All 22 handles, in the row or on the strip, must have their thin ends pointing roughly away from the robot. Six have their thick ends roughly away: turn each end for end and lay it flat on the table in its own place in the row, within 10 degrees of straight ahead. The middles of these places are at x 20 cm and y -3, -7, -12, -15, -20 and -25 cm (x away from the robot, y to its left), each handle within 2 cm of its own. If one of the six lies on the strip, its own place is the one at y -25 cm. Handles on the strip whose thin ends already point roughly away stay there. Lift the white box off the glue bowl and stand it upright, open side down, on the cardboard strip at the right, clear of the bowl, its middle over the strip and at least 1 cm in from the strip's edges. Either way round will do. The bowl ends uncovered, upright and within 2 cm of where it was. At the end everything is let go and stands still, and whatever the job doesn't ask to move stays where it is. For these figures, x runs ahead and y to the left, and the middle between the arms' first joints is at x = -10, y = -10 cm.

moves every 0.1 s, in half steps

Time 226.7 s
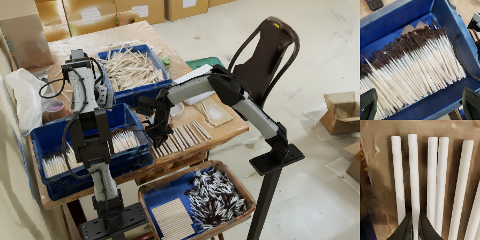C542 R474746477483598491588519544009 L427682464500591541600501498094

R506504499 L500500500500500500508
R506504499
R504502500
R506504499
R504504500
R504502500
R498474501500500504500
R490446503504500512500
R484418504505500518500
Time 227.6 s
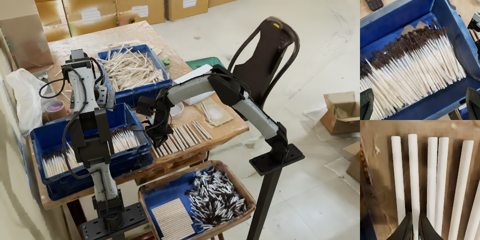C542 R474745477483598491588520544009 L427682464500591541600501498098

R478388505506500524500
R478384505507500526500
R500390509513502516500
R525406514518504504500
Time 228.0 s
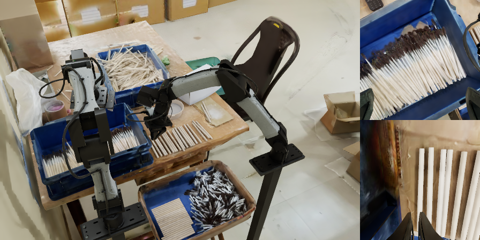C542 R472733478474596495586526545009 L427682464500591541600501498098

R551414516520506494540
R570416517520506492540
R577418518519506492540
R585420519520506492540
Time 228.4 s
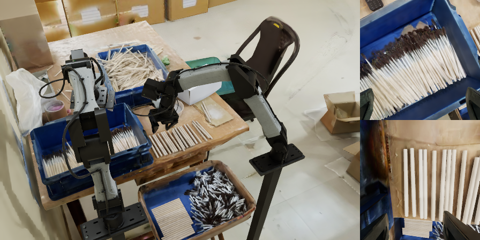C542 R480724480478597504588518545067 L427682464500591541600501498098

R585424521520506492540
R586432522520506492522
R586438522518506491506
R584446521518506491500
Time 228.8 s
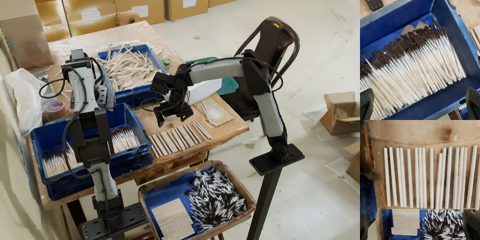C542 R491716482482598513589510544097 L427682464500591541600501498098

R576452519517504493500
R567458516515504494500
R551464516512502496500
R544466515512502496500
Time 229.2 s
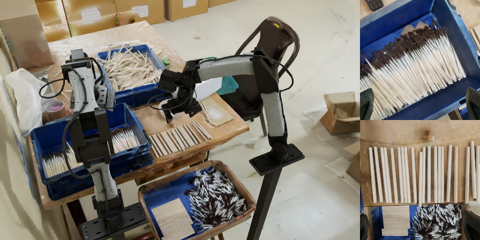C542 R499712483486597518590505543097 L427682464500591541600501498098

R539472513512502496500
R541472513512502496500
R538472512510502497500
R535470511510502497500
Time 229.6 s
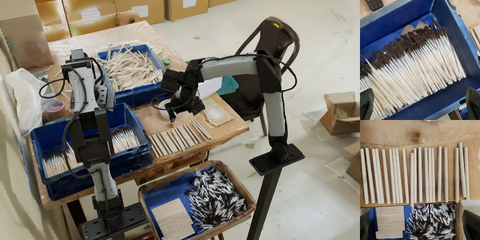C542 R502711484488597522590501543097 L427682464500591541600501498098

R534470509510502497500
R534472509510502497500
R531474508508502498500
R524476508506500499500
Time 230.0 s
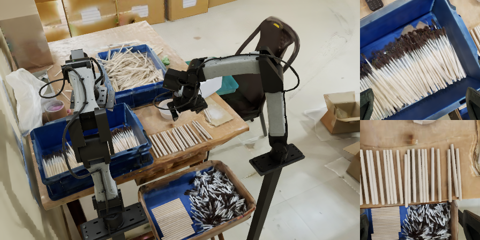C542 R505710485490596525591499542097 L427682464500591541600501498098

R519478506
R516480505
R516480505
R516480505
R516480505
R515480503
R515480503
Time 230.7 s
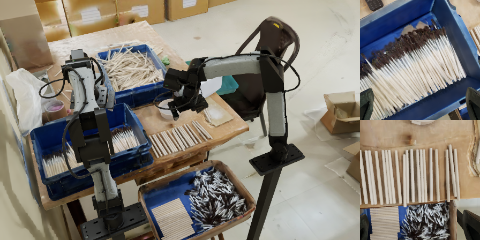C542 R506709485490596526591498542097 L427682464500591541600501498098

R513482502
R511486503
R511490503
R510490502
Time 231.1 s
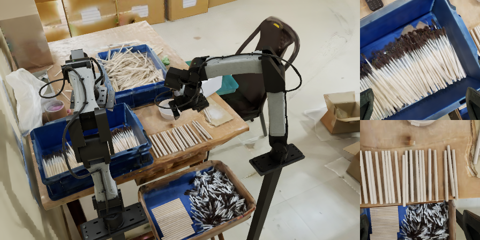C542 R506708485490596526591498542097 L427682464500591541600501498098

R508492503
R505492502
R505492502
R505492502
R505492502
R505492502
R505492502
R505492502
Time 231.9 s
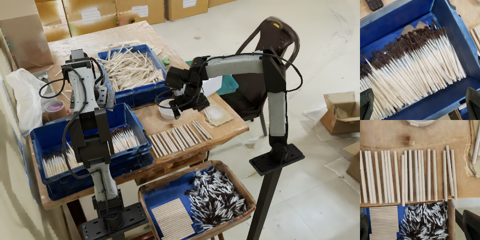C542 R507707485490596526590498543097 L427682464500591541600501498098

R504496503
hold
hold
hold
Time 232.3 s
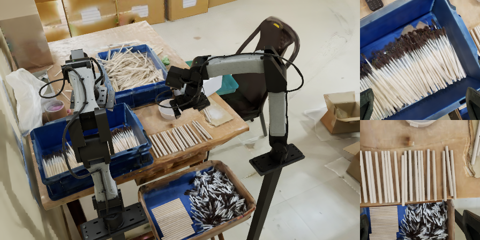C542 R507707485489596527590498543097 L427682464500591541600501498098

hold
hold
hold
hold
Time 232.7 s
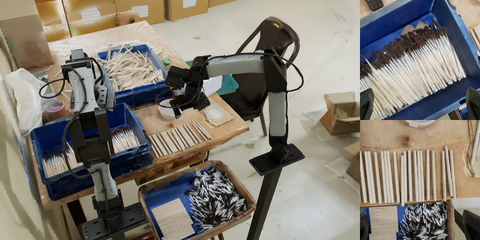C542 R507707485490596527590498543097 L427682464500591541600501498098

hold
hold
hold
hold
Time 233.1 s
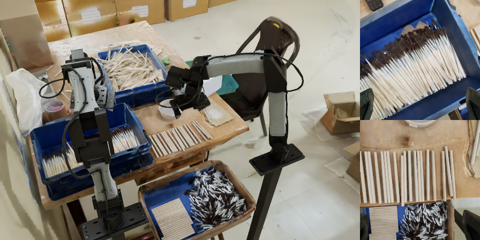C542 R507707485490596527590498543097 L427682464500591541600501498098

hold
hold
hold
hold
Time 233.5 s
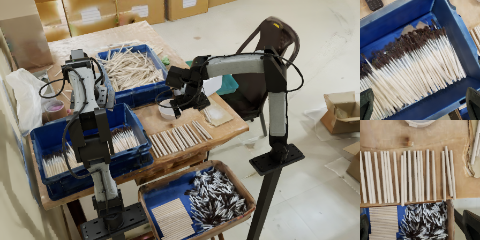C542 R507707485490596527590498543097 L427682464500591541600501498098

done
